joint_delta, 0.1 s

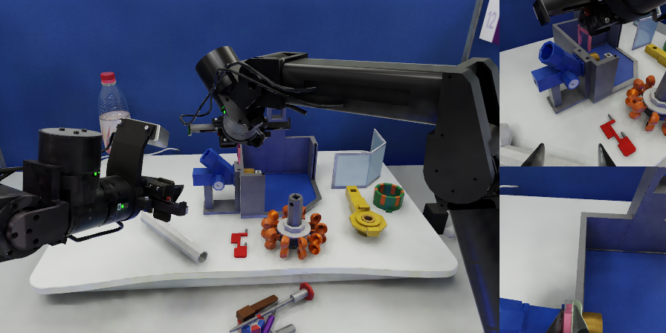R joints 44 116 111 -39 32 28, 459 4 159, 78 4 -62, 4 -100 -1, 4. L joints -30 56 34 4 0 2, 302 118 155, 80 -51 -33, -53 -85 1, 37. Camera -209 29 465, 88 -6 -48, -7 -100 0

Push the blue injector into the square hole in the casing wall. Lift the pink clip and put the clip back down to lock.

R502511499505520513496 L500502499497503503501
